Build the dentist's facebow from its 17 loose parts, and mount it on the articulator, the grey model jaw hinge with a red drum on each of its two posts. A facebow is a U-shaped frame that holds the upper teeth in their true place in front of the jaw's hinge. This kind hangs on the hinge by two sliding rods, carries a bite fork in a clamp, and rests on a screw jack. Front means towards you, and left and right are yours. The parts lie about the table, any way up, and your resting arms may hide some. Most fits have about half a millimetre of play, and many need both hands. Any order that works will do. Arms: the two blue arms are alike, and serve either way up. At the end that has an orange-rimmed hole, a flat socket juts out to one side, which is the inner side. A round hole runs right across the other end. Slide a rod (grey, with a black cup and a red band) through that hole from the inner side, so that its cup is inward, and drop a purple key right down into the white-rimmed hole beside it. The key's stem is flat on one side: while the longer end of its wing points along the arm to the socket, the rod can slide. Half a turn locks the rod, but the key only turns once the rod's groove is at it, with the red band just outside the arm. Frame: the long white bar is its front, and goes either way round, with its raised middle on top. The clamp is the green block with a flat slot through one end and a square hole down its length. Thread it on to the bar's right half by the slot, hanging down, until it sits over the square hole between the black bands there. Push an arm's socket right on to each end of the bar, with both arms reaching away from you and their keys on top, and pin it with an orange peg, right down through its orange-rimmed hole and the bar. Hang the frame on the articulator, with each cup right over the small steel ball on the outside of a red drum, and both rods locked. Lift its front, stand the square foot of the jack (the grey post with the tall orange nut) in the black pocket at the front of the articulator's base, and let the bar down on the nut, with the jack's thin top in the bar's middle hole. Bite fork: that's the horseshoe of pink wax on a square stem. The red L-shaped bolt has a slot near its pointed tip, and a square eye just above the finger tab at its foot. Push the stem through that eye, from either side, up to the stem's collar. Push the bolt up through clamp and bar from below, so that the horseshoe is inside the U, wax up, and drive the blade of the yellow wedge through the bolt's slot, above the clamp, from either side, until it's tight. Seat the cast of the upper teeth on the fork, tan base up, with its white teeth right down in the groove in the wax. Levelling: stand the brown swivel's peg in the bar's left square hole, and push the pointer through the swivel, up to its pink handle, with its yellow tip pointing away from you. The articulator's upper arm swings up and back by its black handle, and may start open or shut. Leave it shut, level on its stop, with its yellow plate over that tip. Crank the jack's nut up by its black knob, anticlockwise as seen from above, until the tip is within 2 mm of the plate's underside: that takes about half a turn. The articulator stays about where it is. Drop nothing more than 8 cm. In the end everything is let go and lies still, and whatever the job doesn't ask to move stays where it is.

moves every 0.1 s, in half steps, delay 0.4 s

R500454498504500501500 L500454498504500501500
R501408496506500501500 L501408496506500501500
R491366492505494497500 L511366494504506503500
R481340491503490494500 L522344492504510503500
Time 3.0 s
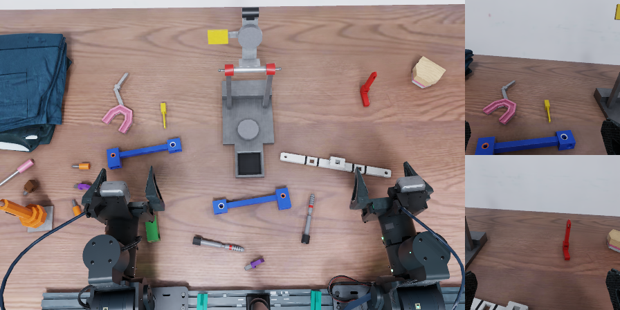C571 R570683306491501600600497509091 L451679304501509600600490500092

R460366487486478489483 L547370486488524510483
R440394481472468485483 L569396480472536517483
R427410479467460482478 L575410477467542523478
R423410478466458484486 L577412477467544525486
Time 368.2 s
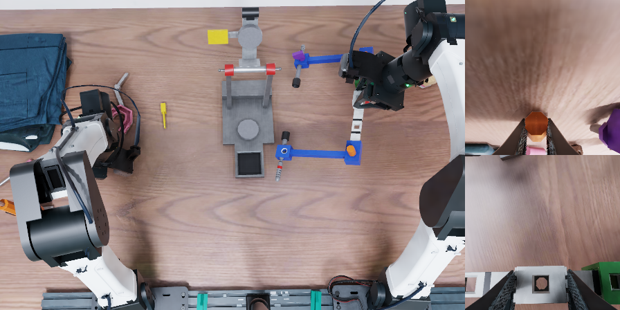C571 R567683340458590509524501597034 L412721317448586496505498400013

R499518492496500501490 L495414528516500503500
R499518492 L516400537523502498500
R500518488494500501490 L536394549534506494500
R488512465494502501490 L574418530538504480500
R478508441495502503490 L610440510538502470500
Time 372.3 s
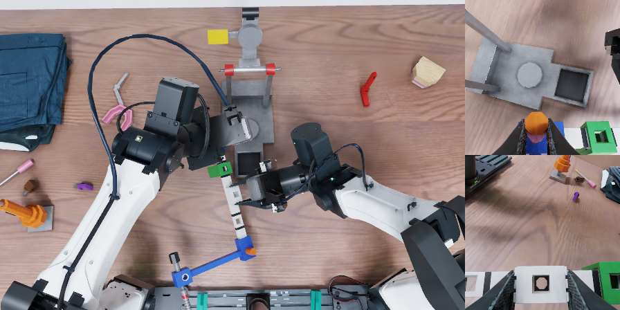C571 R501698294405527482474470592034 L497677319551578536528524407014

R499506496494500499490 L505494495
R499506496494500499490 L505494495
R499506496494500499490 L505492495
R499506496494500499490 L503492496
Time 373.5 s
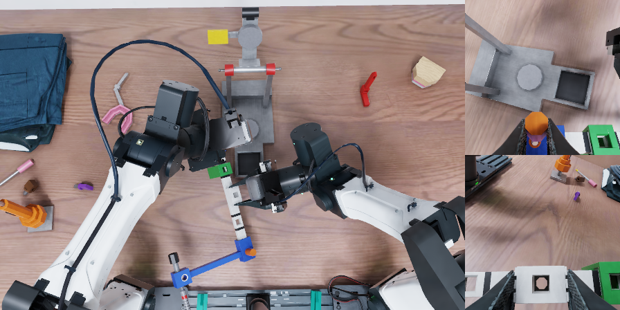C571 R501698294405526482475472592034 L498679319552577537527526407014

R500506500 L497500506502500500500
R500506500 L495502505500498500500
R500506500 L495500505
R500506500 L495500505
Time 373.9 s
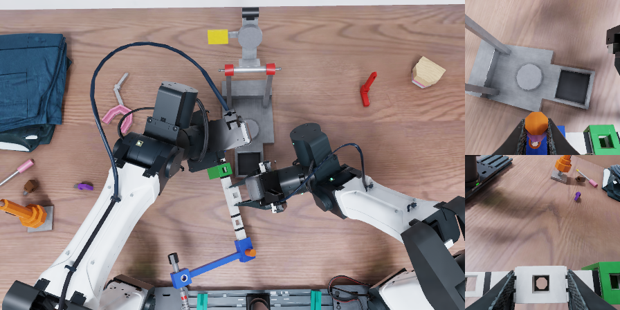C571 R501698294405526482475472593034 L497680319552577537526527407014

R500506500 L495500505
R500506500 L497500506
R500506500 L497500506
R500506498 L497500504
R500506498 L497500504
L497500504
R500504498 L497500504
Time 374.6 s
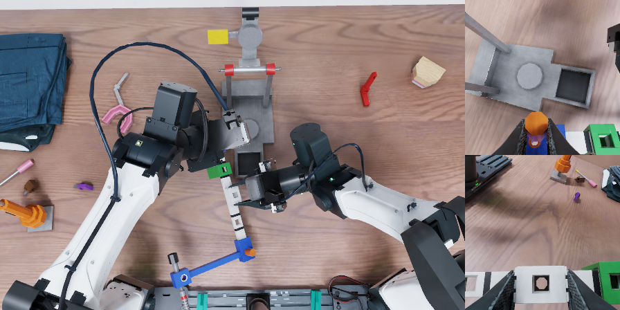C571 R501698294405526482475472592034 L497680319552577537527527407014

R502504498 L497500504
R502504498 L497500504
hold
hold
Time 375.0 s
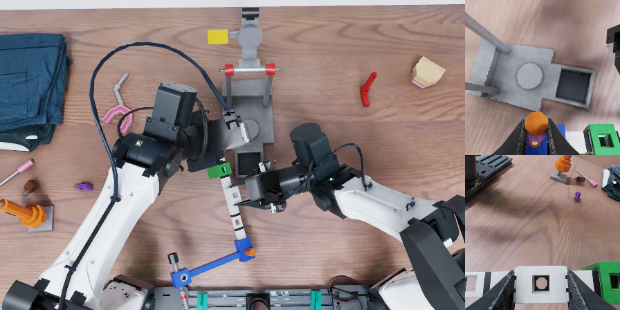C571 R501698294405526482475472592034 L497680319552577537527527407014

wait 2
L500490510502500498500
L501478516504500499500
L506478513505502497500
L510474510503504492500
L509474508503504492500
L509474508505504495500
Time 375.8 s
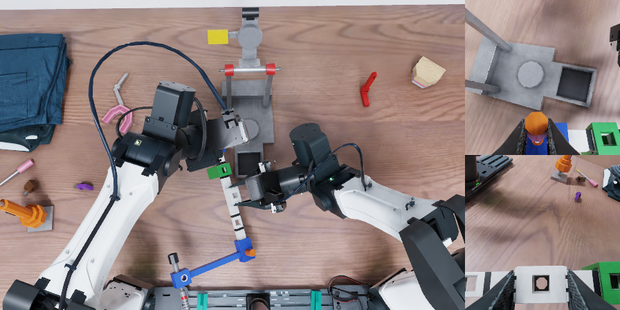C571 R501698294405526482474472593034 L496680320551577537528526407014

L509472508505504495500
L509472508507502497500
L504488503502502500500
L496506497499500504500
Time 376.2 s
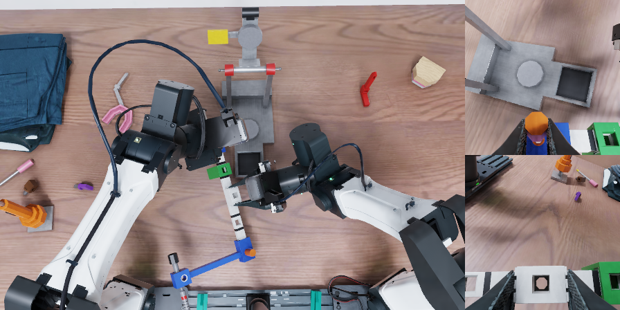C571 R501698294405526482474472593034 L496681320552577536528524407014

L498504500
hold
hold
hold
hold
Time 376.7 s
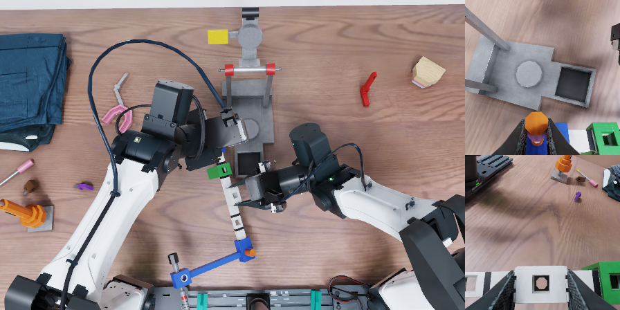C571 R501698294405526482474472592034 L496681320552577536528524407014

hold
L498504502504502503500
L497506504506504501500
L495510503
L495510503
L497508504502502498500
L500508502501504494500
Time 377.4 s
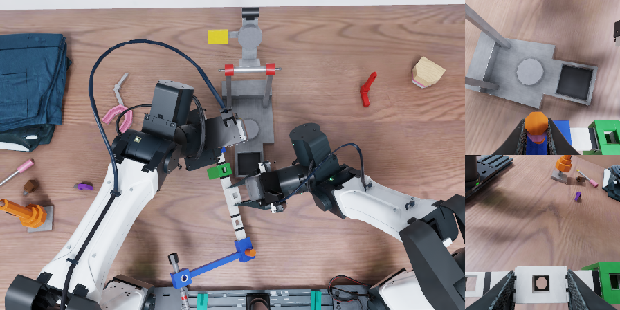C571 R501698294405526482474472592034 L496682320551578536527525407014

L499506504501502494500
L500504502
L498504502500498498500
L494504501498496500500
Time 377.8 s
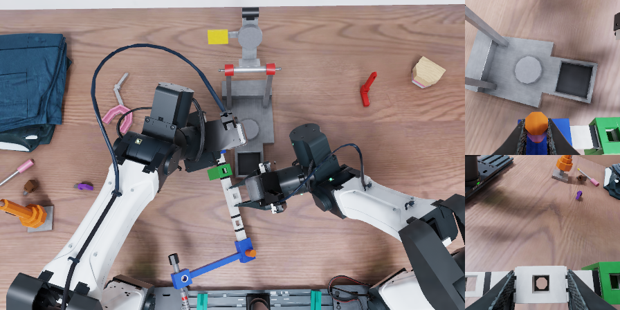C571 R501699294405527482474473593034 L495683320552578536526526407014

L493502503
L495500503
L495500503
L495500503
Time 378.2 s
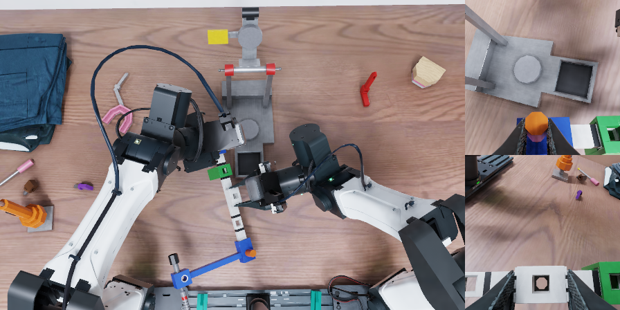C571 R501699294405527482474473593034 L495684320552578535527525407014

L495500503
L496500501
L496500501
L496500501
L496500501
L496500501
L496500501
L496500501
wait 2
L500504502501500496500
L504508501501504492500
L502514502503506494500
L502514502505508497500
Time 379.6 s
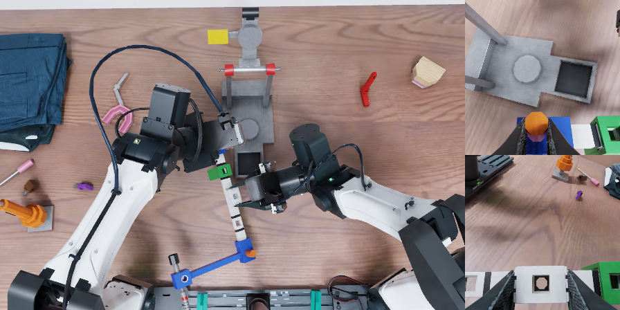C571 R501699294405527481474473593034 L495684320552578535527524407014

L495520503504504503500
L485526503500500510500
L503492505508506503500
L521458508515510497500
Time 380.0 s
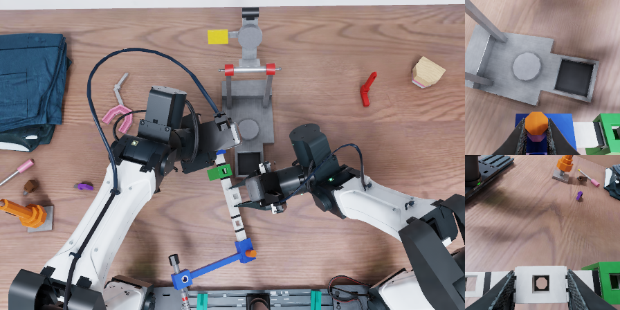C571 R501699294405527482474473593034 L494686321554576536528524407014

L521460508515510497500
L519462507515510497500
L506488503506504501500
L494514499495498503500
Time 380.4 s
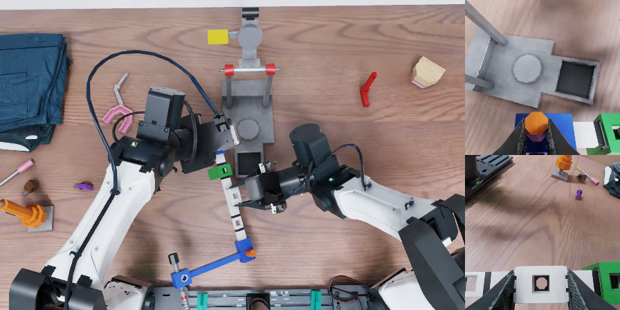C571 R501699294405527482475473593034 L494686321555576536527524407014

L494514499
L496512499
L496512499
L496512499
L496512499
L496512499
L496512499
L496510499
L496510499
L496508499
L496508499
L496508499
L496508499
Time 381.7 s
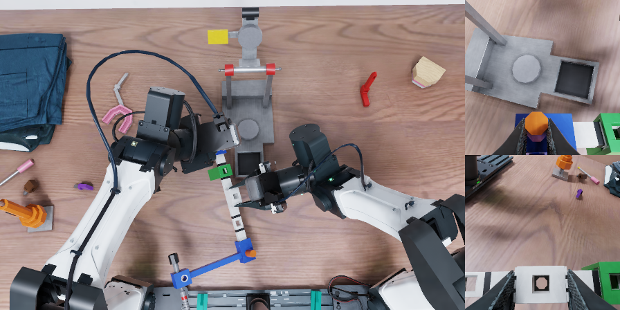C571 R501699294405527482475474593034 L494687321555576535527523407014

L496508499
L496508499
L496508499
L496508499
L496506501
L496506501
L496506501
L496506501
L496506501
L496506501
L496506501
L498502500
L500500500500500500500
L500498500500500500514
L500500500500500500512
L502496498502502498507
L500496502
L500496502
L500496502
L500496502
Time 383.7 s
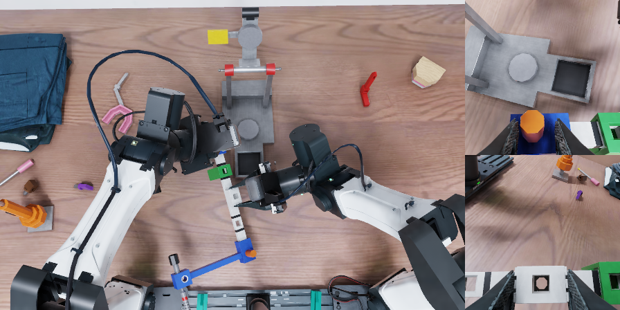C571 R501699294405527482474473593034 L494687320555576534527522406025

hold
hold
hold
hold
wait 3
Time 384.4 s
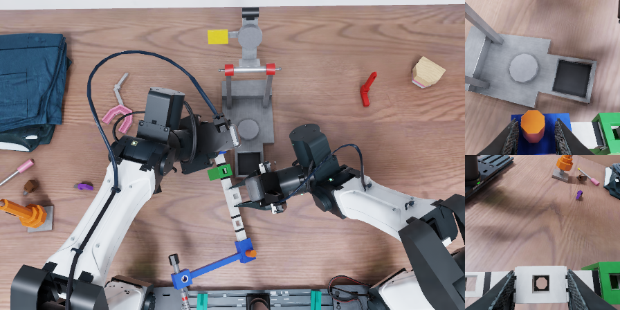C571 R501699294405527481474473593034 L494687320555576534527523406025

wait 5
R521508516496510499490 L498454500506498499500
R545518532492518497490 L496410497513500496500
R562520552492528497490 L493392493515498497500
R571522566493534495490 L498392489515500495500
R567526567489534492490 L495394469510496492500
R577540589482544487490 L478394455505486493500
R579548602477552484490 L439388442505462495505
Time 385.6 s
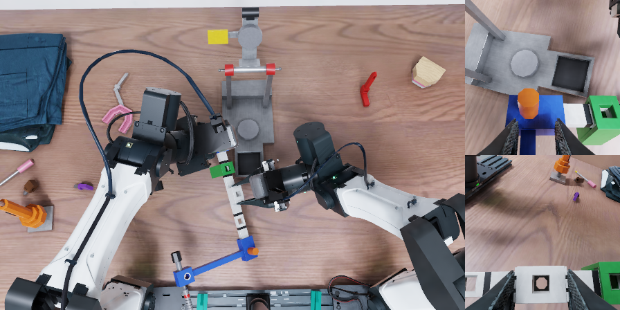C571 R505697298404524486479471593034 L491682319552577537529524408025

R583562613468564476490 L406384434503442494505
R582584610459570466490 L372394432499420496505
R573594601458570462464 L356404440501410496500
R530572534466536476464 L384432445496420489500
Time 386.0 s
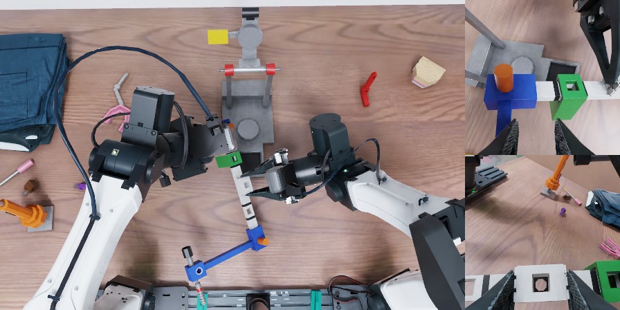C571 R506690299403512479476457587035 L491672311555576534529521407027

R510560502468518486464 L390450446493426484500
R509556497470514488490 L403456454499434484505
R507556497472512489490 L415456462505446485505
R507556497472512489490 L422464470505452485505
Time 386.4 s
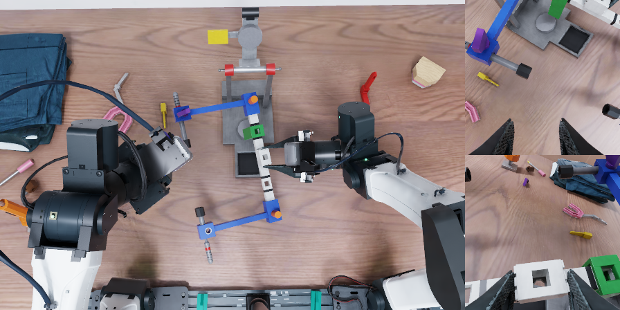C571 R517694314402520505497463593036 L466661298530581551569518430031

R507556497472512489490 L425468478507454485500
R507554497474512489490 L418484483507454485500
R507552497474512489490 L409496484507450485500
R507552497474512489490 L395510483507442485500
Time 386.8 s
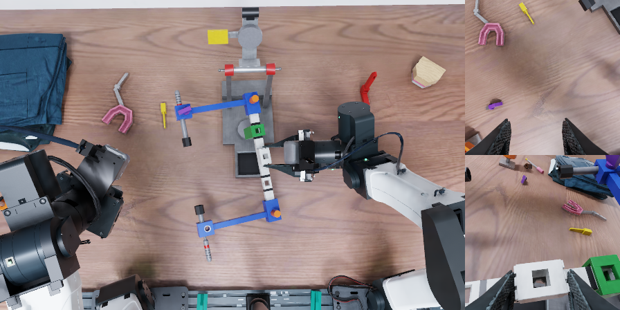C571 R517694314402521505498464593036 L444660289508584553594511468037

R507552497474512489490 L385518485507434485500
R507552497474512489490 L383532495507432485500
R507552497474512489490 L384546503507430483500
R507546495475512489490 L405560519507440481500
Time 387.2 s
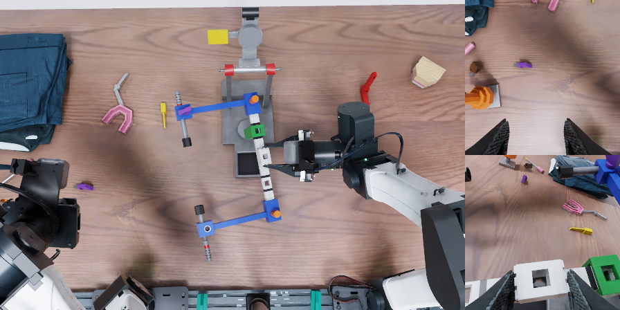C571 R517694314402521505498465593036 L425662282490586550599508507038

R505532497483508493490 L426564529507450483500
R502516498491504496490 L455556537509464485500
R500510498494502497490 L475546538508476487500
R501506496 L496522534510488490500
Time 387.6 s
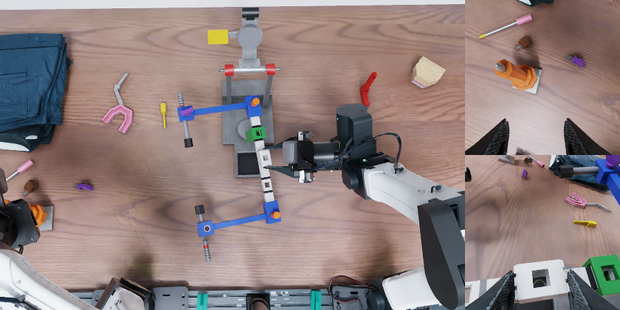C571 R518698313403524507500472596036 L402671281475587543590504544038

R501506496 L506506532510498492500
R494496491502496500490 L508496526511502494500
R488486486506494501490 L508494522509504494500
R488486486506494501490 L508494522509504494500
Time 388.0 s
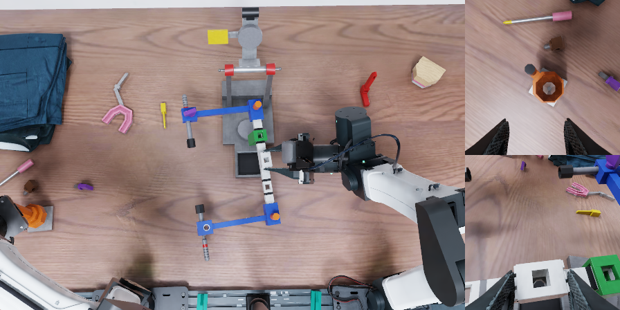C571 R518700313404526508502475597036 L394681283470588536580502561038

R492488488506496501490 L510494524509506496500
R497488493506496501490 L510492526511506496500
R497488493506498501490 L511492526511508496500
R497486493506498501490 L511492526511508496500
